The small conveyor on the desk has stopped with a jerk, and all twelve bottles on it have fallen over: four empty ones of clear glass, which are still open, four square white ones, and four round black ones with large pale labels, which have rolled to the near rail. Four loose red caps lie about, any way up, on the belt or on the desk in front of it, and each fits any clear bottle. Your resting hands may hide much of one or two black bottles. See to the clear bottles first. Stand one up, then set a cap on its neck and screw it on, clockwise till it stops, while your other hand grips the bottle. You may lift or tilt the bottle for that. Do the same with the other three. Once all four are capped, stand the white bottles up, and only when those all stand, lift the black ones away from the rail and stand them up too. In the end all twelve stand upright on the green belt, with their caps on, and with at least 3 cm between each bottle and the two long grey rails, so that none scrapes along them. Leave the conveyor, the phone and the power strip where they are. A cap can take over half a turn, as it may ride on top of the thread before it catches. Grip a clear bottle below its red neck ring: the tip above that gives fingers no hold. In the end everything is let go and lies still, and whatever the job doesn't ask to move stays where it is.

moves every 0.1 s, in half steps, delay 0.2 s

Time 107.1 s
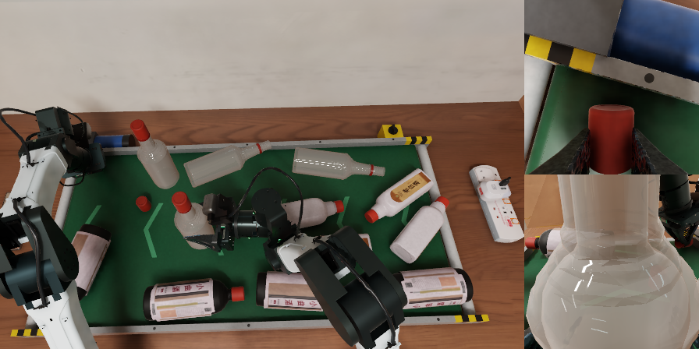C562 R455678315401510506506496600065 L383700367490590543596498527028

R502506498
R502506498
R502506498
R502506498
R502506498
R500506498
R502506498
R502506500
R502506498496498501530
R500506498496498501530
R500504500498498500524
R496494511
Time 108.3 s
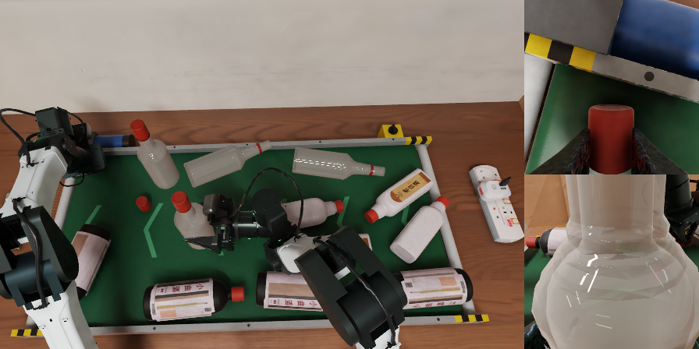C562 R456679314401511505505497600082 L383700367490590542596498527028

R496492513
R496492513
R521480515 L498472498
R545470515502504502500 L493442497
R542470511 L492440503
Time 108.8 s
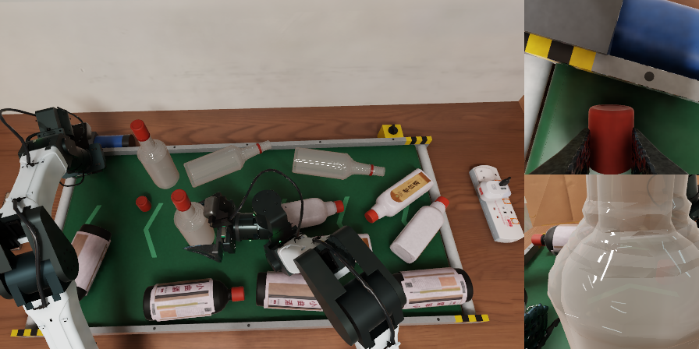C562 R456680314401511504504499600094 L383700366490590542596498527028

R558454507 L505416515511504502490
R565438499507502503500 L518406509511506502490
R574432496509500503500 L525402504511510504490
R573430490504500499500 L531400501513514506490
R567434479499498494500 L543404493513518508490
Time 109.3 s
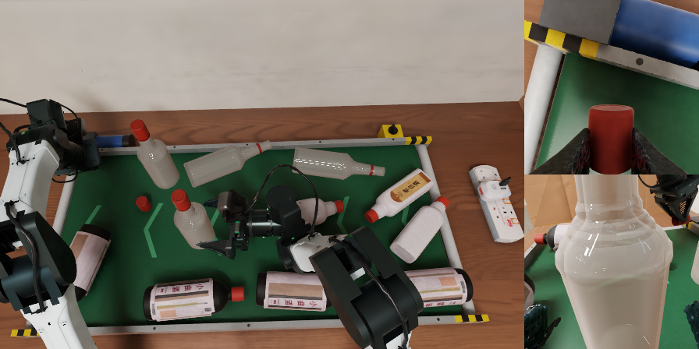C562 R465678315401513505505503600094 L384690364491591540596498527028

R564432471499498494500 L550416484512520508490
R554430471501498494500 L554434471507522507490
R548438470499498494500 L554448469505522507490
R542444471499498492500 L554456469505522507490
R538446471501498492500 L558456468507522507490
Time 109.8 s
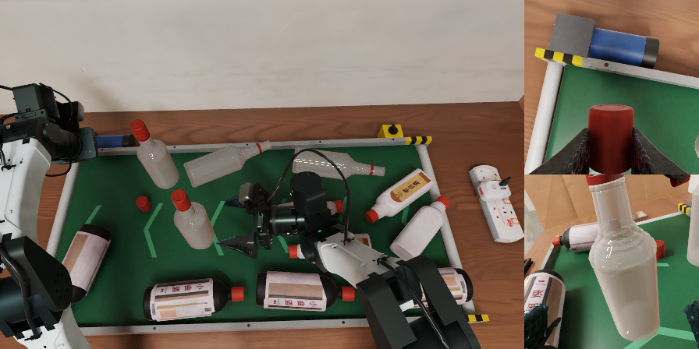C562 R476669312402521503507517598094 L393671360490586549598501517028

R535438476503498493500 L559454464507524507490
R531430479507498495500 L559454464507524507490
R529430479505498493489 L559456464510524509490
R529434477505500493489 L559460462510524509490
R527436477505500493494 L560466460508524509490
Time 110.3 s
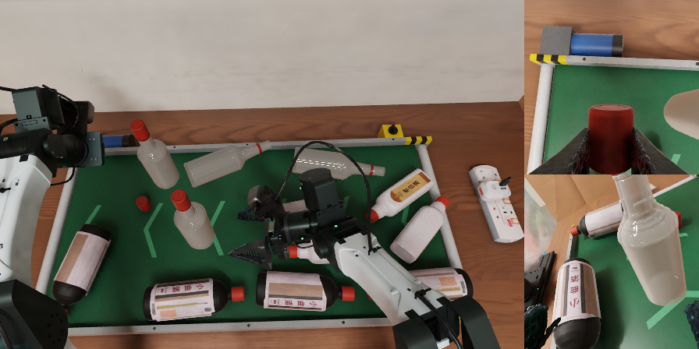C562 R483665304405532497509536593091 L404658352493582556600506504028

R529440477502500489492 L558466458508524509490
R527444477502500488492 L558468458510524509490
R527446481504502489500 L556470458510524509490
R525450478504500487492 L558472456510524511490
R522454474502500488492 L558476456510524511490
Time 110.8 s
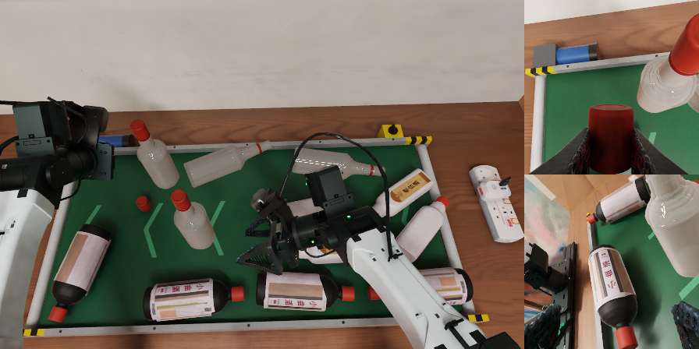C562 R487658296409541489513550585076 L417648343497576565599512491028

R520456474502498488500 L558478456510524511490
R513462471502498488500 L557480454510524511490
R505468471502498488500 L557482454510524511490
R501472469500498486500 L557486452510524511490
R483484472502498489500 L555490452512524512490
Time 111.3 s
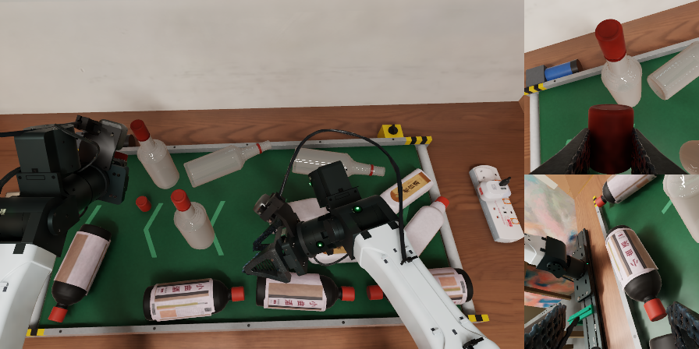C562 R491654290414549483519560578069 L430639332505568573595518476028

R467496483508500497500 L555494450512524512490
R461506486506502499500 L551498453512524512490
R481508481 L551504453512524514490
R497504484495504497500 L555510450512524514490
R505496491 L548516458508522513490
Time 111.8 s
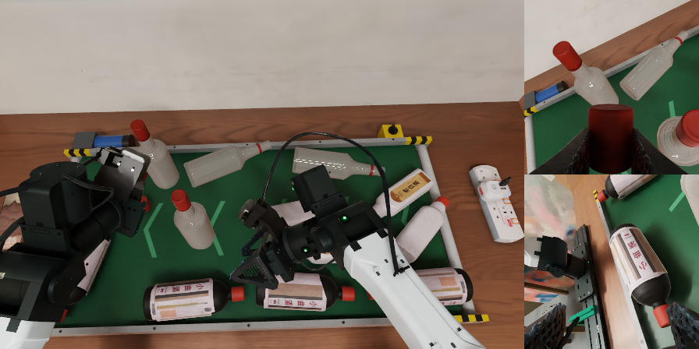C562 R485654287417552481519559578069 L443633319516558580589527463028

R505494491 L546524458511522514490
R505494491506500499500 L550532457511524514490
R503492491506500501500 L544538460509522515490
R503492493506500501500 L543542464511522514490
R501496496 L545552464511522514490
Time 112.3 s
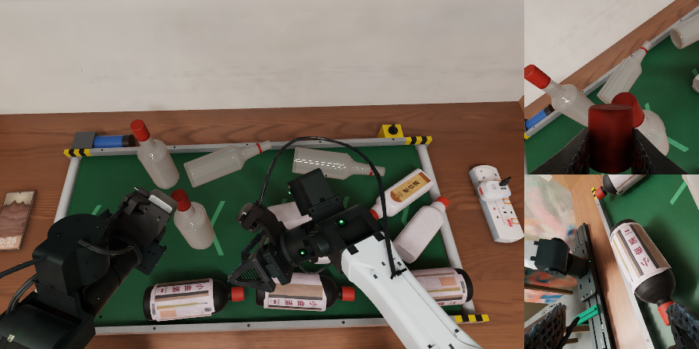C562 R485655286417553481522561576069 L455634307528549582579537451028

L541556465509520515490
L539560467509520515490
L539564467511522516490
L539568467509520517490
L537570467509520517490
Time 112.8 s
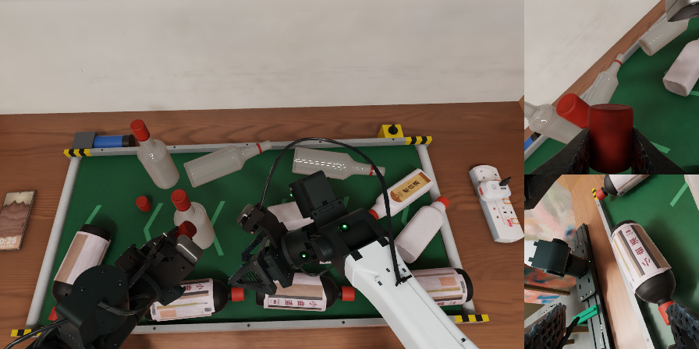C562 R485654285417553482521559577069 L465641297541540582568546443028

L532562472509518515490
L527560477507514517490
L523554482505512515490
L515538491502506514490
L509532494502504512490
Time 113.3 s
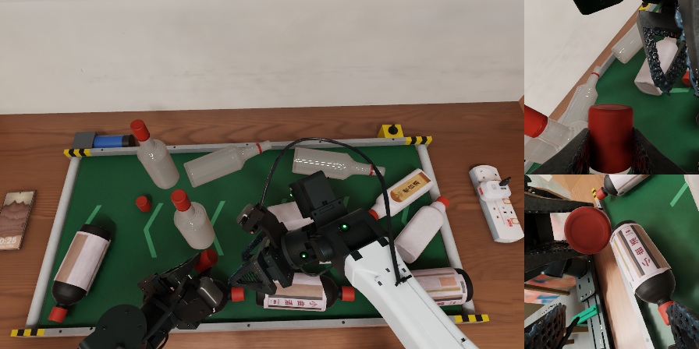C562 R485654285417553482521559578069 L472650288552534578557554438028

L512530496502504510490
L511532494502506510490
L509532494500506510490
L509528494500504510490
L511526494501504508490
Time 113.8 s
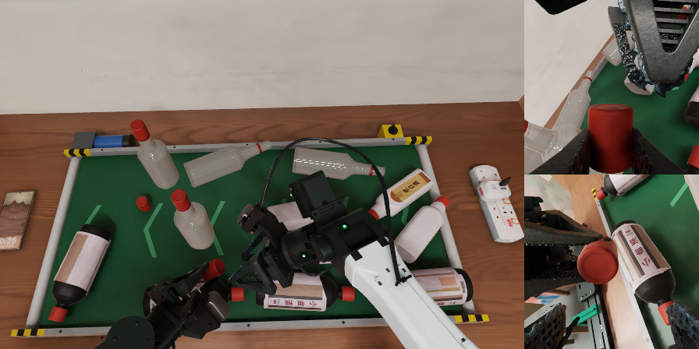C562 R485654285417553482521559578069 L475654286555533577552558437028

L511528494501504508490
L508528497500504510490
L504522501498502511490
L505518503497500509490
L505516503497500507490
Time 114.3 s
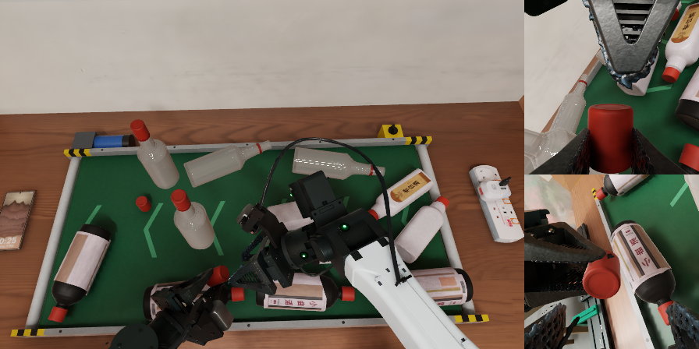C562 R485654285417553482521559578069 L476657284558532575549560437028

L503516504497500507490
L503518504497500507490
L503518504497500507490
L503516504497500507490
L503512504497500507490
L500506502
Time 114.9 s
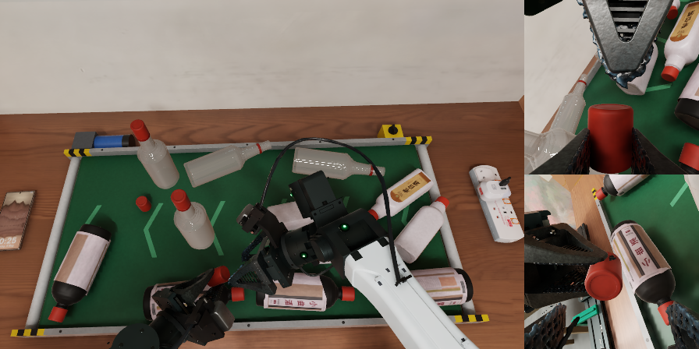C562 R485654285417553482521559578069 L476657284558533575548560437028

hold
hold
hold
R486502498
R471506497
R479508493
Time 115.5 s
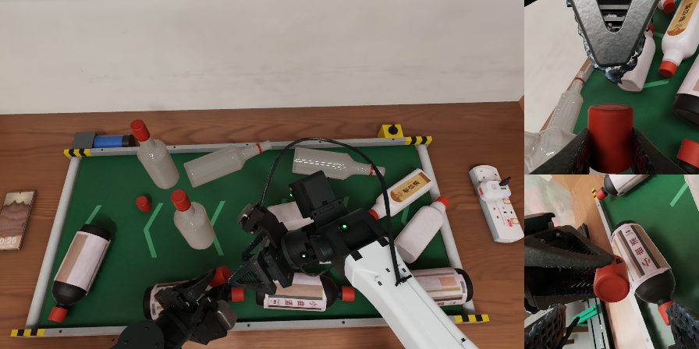C562 R485654285417553483521559578069 L477659284557535574547561436028

R483514495493502495500 L500496500
R484516499495504495500 L500496502
R481518497495504497500 L500496502
R488520498493504495500 L502496500
R490518500493504495500 L504496499
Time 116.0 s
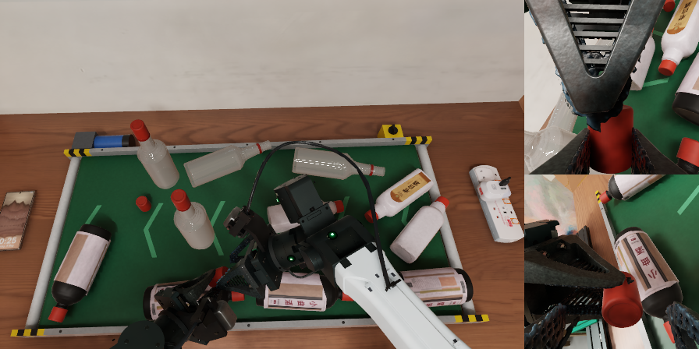C562 R479654284416552482519557580069 L477659284557535574547561436028

R488514502495504497500 L502496500
R488518500495504495500 L500496502
R488520500493504495500 L500494502
R490518502495504495500 L500496500
R494518503495504495500 L502496500
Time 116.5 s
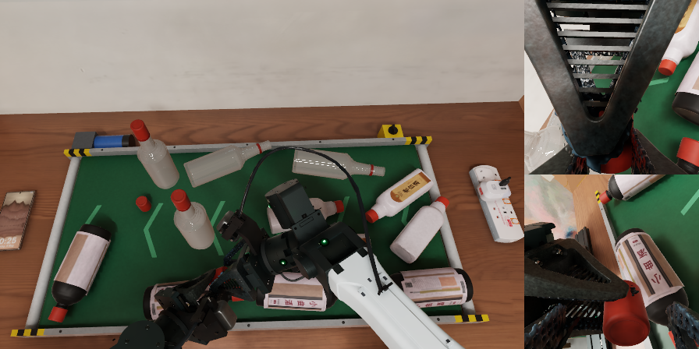C562 R476656283416552482519558579069 L477659284557535574546561436028

R499516504495502495500 L502494500
R499514504495502495500 L500496500
R499514504495502497500 L500496500
R499512504495502497500 L500496500
R501512504 L500496502
R501508504 L500496500
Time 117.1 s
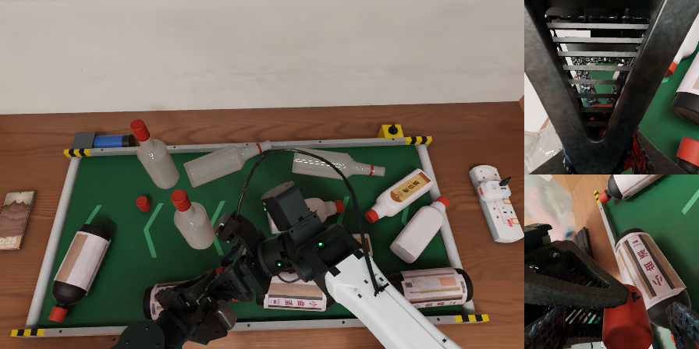C562 R475657283417552482520558579069 L477659284557535574546561436028

R500504502 L500496500
L500496500
L500496500
L500496500
hold
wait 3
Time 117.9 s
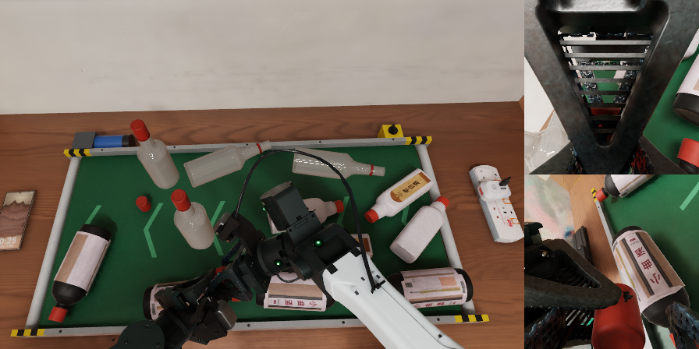C562 R475658283417553482521559578069 L477659284557535575547561436028

R500500500500500500460
R500500500500500500460
R500500500500500500460
R500498500500500500471
R500498500500500500473
R500498500500500500473
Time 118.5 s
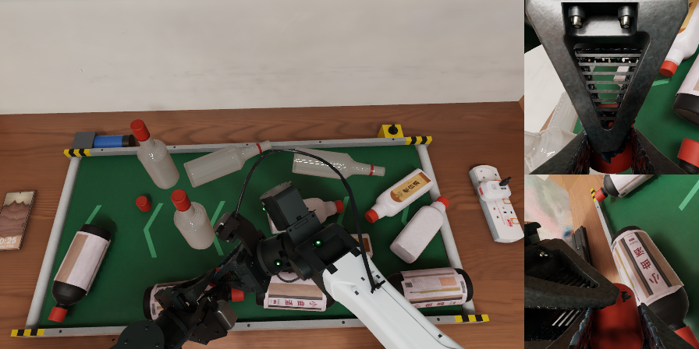C562 R475658284417553482522559578028 L477659284557535575547561436028

R500498500500500500473
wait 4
L500500500500500500525
L500500500500500500525
L500500500500500500520
hold
hold
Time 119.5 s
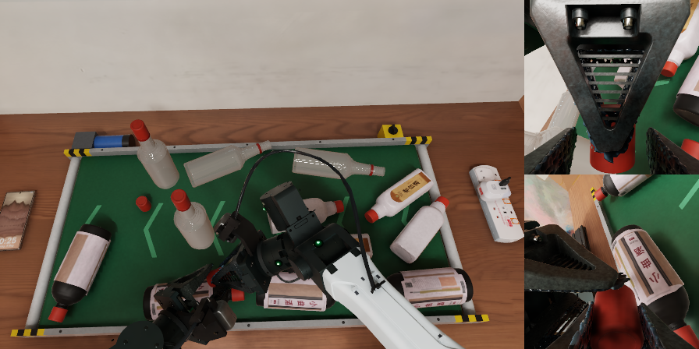C562 R475659283417554482522559578028 L477659284557535575547561436051

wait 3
L486492478
L471484458
R507500503510498496490 L456462455500496500500
R515502508517496493490 L449436464500490498500
R516502510521496492490 L458442479498488498500
R518500513529492493490 L467442512494486501500
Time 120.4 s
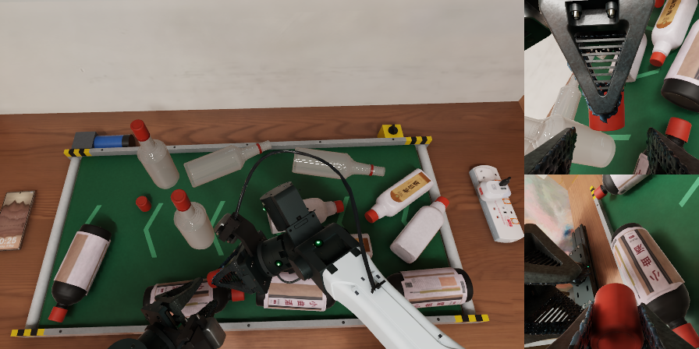C562 R476659283418555482523559577028 L472656277557539573543562434051

R522500512533490490490 L474444539489484506500
R527498516537490490490 L481444554484484513500
R521494517533492492490 L498470535484496513500
R523492518535492492490 L502476538486500511500
R527490518537490490490 L500476549484500513500
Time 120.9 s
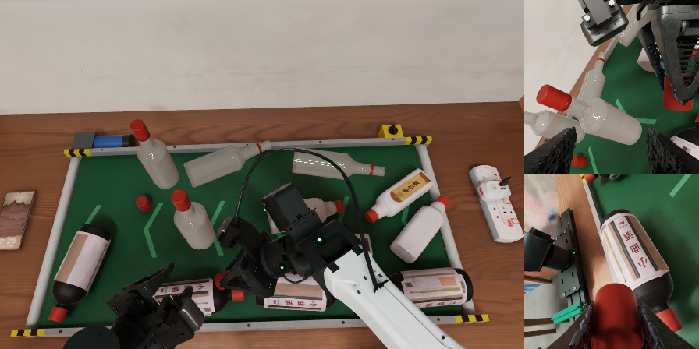C562 R479661283424563484522549584028 L464642282545544578549560437051

R533490517539490489490 L500468563482498515500
R525486516534492494490 L508482545486504511500
R527486516535490492490 L508490549488504510500
R531488515535490490490 L503490556486502511500
R534488519538488487490 L502484575484498513500
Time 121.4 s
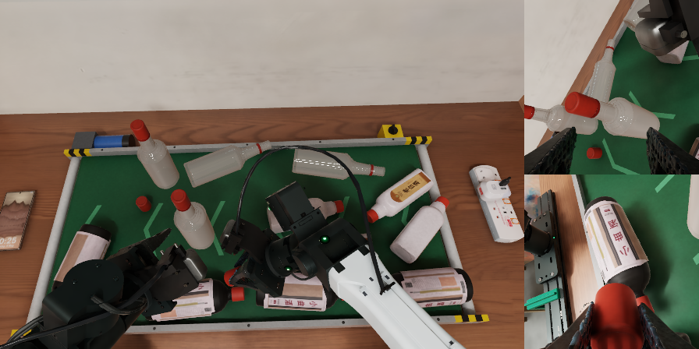C562 R483662284429570489520535591028 L463635293537555575547558434051

R527486518533490492490 L503496554486500511500
R527488518533490490490 L503500554487502508507
R531488517535490488490 L502502560486500511507
R535488516536488486490 L503494579486498511500
R529486515531490491490 L503506556487500508500
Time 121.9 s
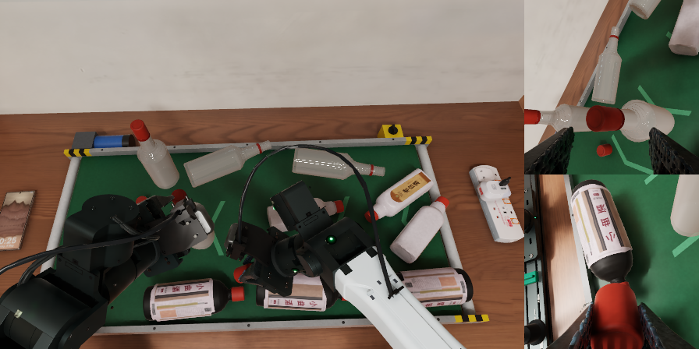C562 R487663285435576495516520597028 L463632307530565570545555430056

R531486517533490490490 L503514556488498510509
R534488519533488488490 L506514562486498512509
R537488518536488486490 L510518582484494515505
R531488515529490489490 L502524560488494512500
R533488515530490487490 L505534556488494512510
